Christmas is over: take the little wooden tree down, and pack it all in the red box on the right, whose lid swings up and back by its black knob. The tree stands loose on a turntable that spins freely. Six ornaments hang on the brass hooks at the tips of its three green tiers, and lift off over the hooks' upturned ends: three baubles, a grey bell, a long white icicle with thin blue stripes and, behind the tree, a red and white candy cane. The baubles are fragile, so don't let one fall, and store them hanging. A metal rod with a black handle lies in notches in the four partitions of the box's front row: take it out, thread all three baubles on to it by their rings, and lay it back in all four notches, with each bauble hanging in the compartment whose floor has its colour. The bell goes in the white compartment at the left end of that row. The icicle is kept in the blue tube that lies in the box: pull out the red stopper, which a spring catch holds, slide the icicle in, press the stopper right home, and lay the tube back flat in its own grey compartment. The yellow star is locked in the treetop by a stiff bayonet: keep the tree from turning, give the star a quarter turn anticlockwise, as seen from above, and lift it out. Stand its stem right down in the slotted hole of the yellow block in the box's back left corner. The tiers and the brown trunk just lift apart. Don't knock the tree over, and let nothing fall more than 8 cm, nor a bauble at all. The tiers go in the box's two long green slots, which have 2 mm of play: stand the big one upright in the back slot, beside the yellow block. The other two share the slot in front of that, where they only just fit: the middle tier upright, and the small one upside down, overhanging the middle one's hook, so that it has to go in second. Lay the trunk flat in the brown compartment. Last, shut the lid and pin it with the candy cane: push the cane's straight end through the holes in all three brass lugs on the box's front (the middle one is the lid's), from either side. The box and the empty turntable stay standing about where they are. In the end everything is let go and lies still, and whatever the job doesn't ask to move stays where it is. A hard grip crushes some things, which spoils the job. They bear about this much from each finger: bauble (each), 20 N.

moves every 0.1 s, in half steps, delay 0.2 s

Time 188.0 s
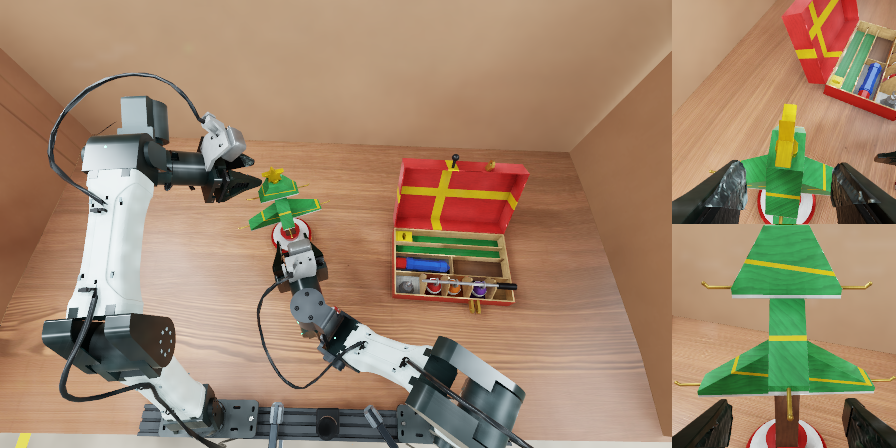C563 R471661326470506595596501530055 L458631347579553530536500407037

R504506500
hold
hold
hold
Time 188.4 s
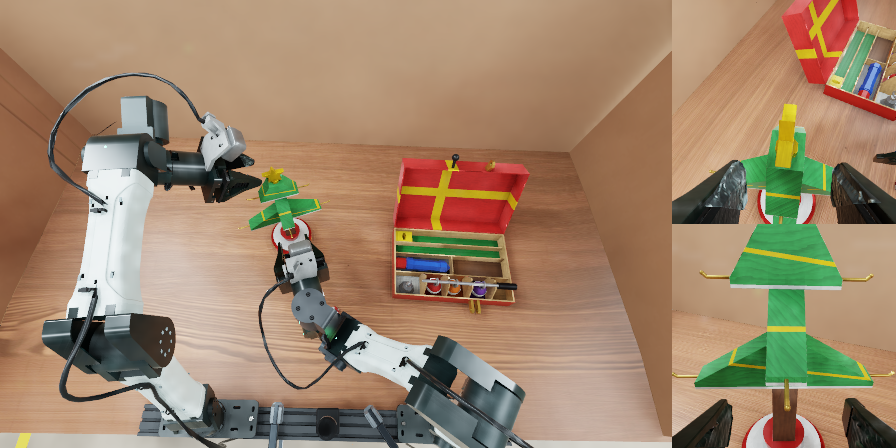C563 R472662326470507595595500530055 L458631347579553530536500407037

hold
R491500527 L527516509500512500500
R481502555 L551532517500524500500
R474496572 L557540521500522500492
R466482574504496504500 L559544517498516498492
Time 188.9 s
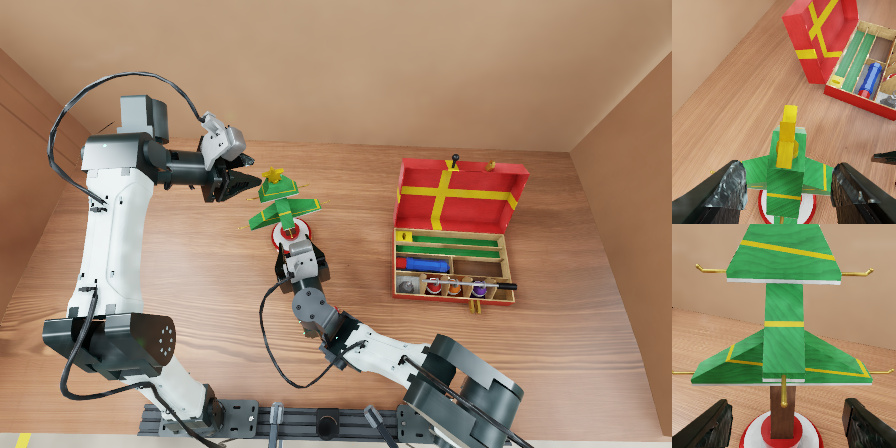C563 R472665329471509595596499529055 L459631349579554529534501406037

R467476558504494506496 L538524508500508498500
R471480548504494504500 L522518499496504498500
R477482527502496504500 L514518497494502498500
R483480515 L512516497494502498500
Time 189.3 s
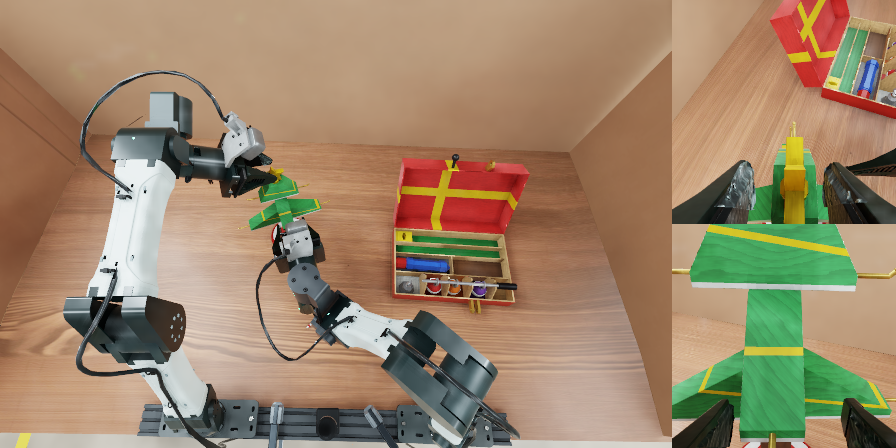C563 R469666340471508595596500529052 L465635351581553525527503404030

R486480507 L512516497494502498500
R488478507 L512518497494502498500
R488478507 L510514497494502498500
R490478507 L506510498
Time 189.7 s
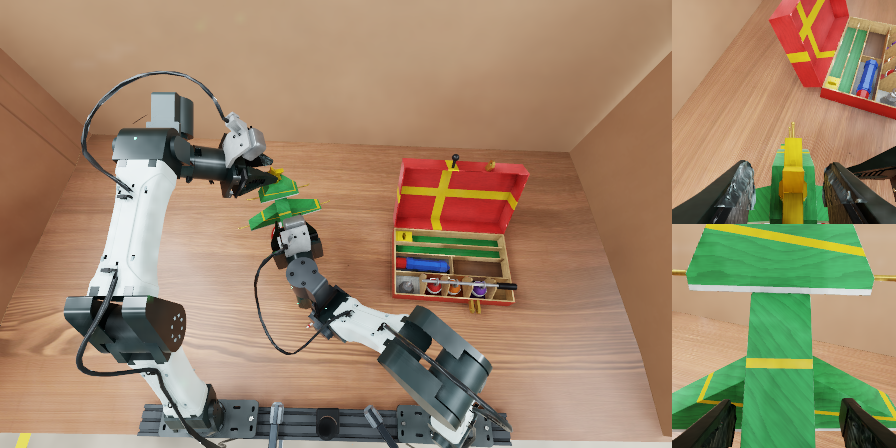C563 R468666341470509595595499530052 L466635351581553524527502404030

R492482504 L504504500
R496492502 L502504500
R496496500 L502504500
L502504500
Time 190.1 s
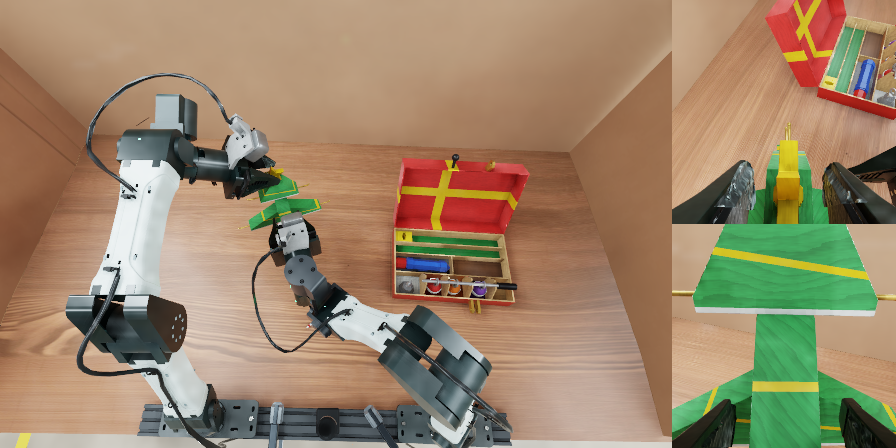C563 R467664342470507595595500530052 L466636351581554523527501404030

hold
hold
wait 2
R500500500500500500465 L500502500500500500470
R500500500500500500465 L498502500500500500470
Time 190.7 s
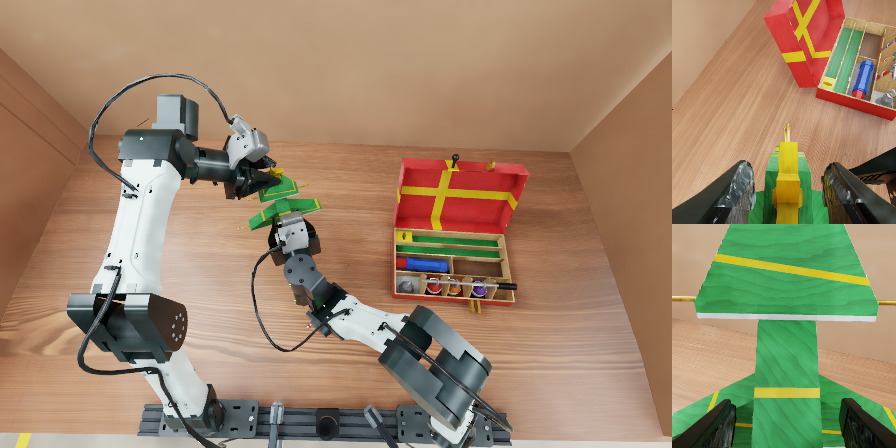C563 R467663342470507595595500530052 L467636351582553523526500404030

R500500500500500500484 L498500500500500500492
R502500500500500500491 L498500500500500500492
R502500500500500500491 L498500500500500500492
R500502500500500500491
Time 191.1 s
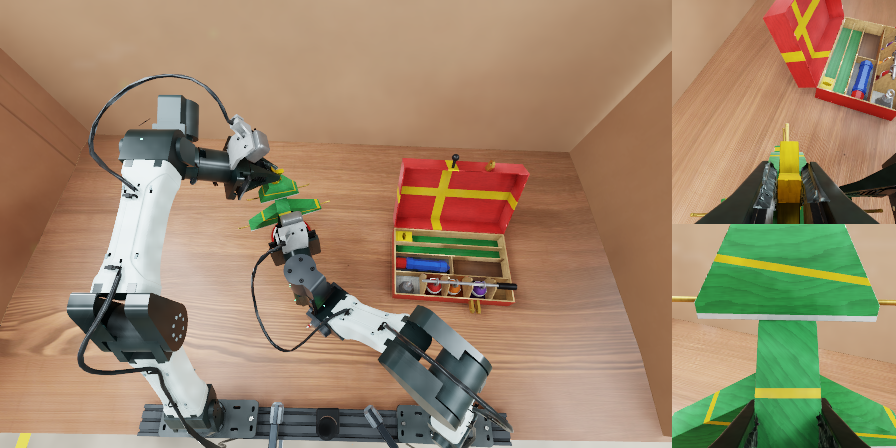C563 R467663342470507595595500530027 L467637351582553522526500404008

R500500500 L498500502500484500492
L500500504500470500492
L496500500496456502492
R498502498500496498490 L492502498490448505492
R498500496 L490504499488442505492
L490502499488440505492
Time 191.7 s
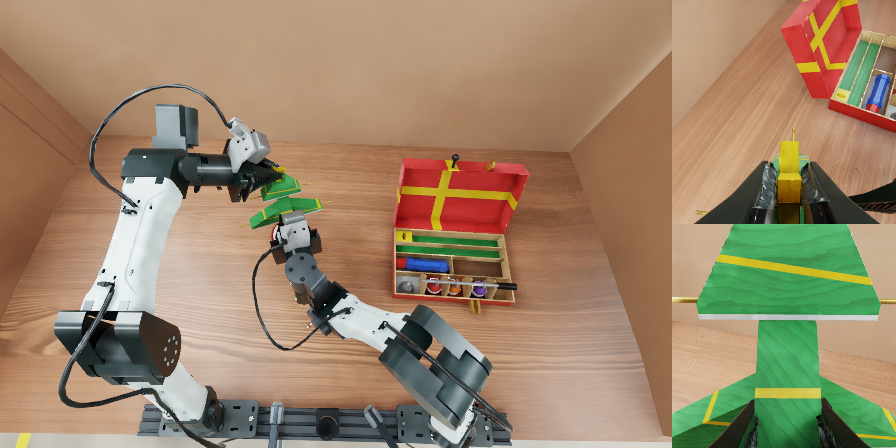C563 R468663342471507595596502529027 L468636352580549536539503408008

L488502499488440503492
R500502498 L488502501488440501492
L488502501490440499492
L490502501492440498492
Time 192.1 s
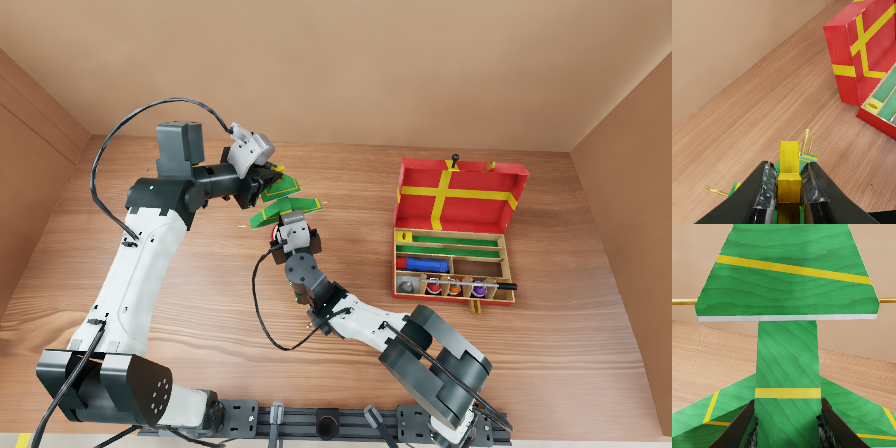C563 R467663342470507595595502530027 L467636352567551554562502421008

L490502499492440498492
R500502496502496498490 L490502499494440498492
R500500496 L488502499494440496492
L488502499496442496492
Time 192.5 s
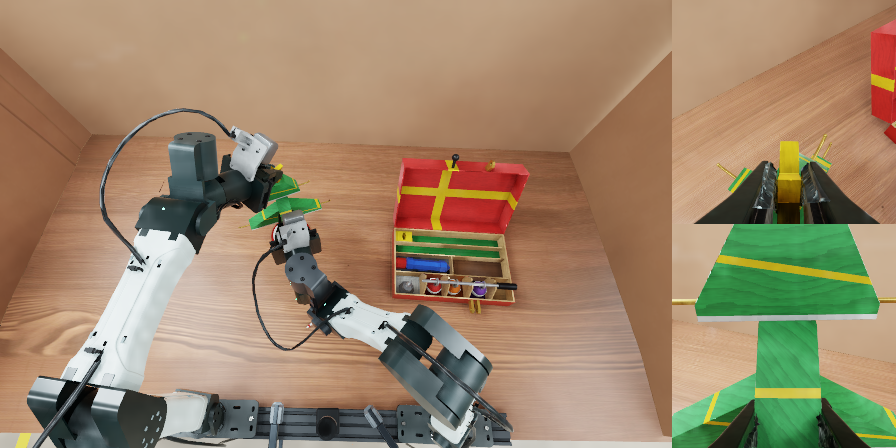C563 R467663342469507595595501531027 L467636352550552569581501441008

R502500498 L488502499496442496492
L488500497498442496492
L486502497500442496492
R502500498500498500490 L486502497500442496492
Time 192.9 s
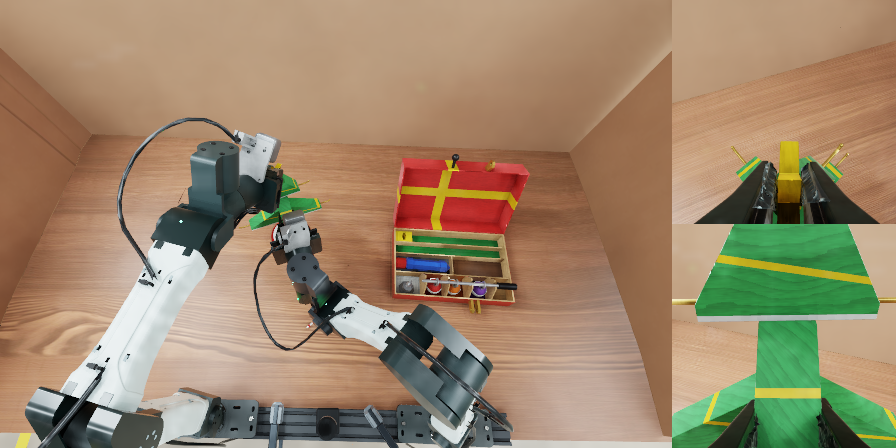C563 R467663342468507595595501532027 L466636353530553579593501464008

L484502495500442496492
L484502497500440496492
L486500499500442496492
R504500504500500502490 L490500501500442496492
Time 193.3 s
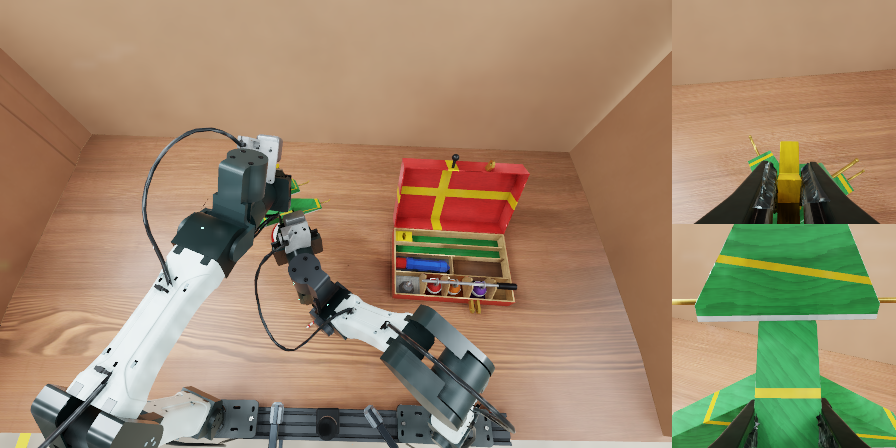C563 R467663342466507594594500534027 L465637352508553585599501490008

R504500504 L490498499500444496492
L490498499502444496492
L492496498506444496492
L492496498506444496492
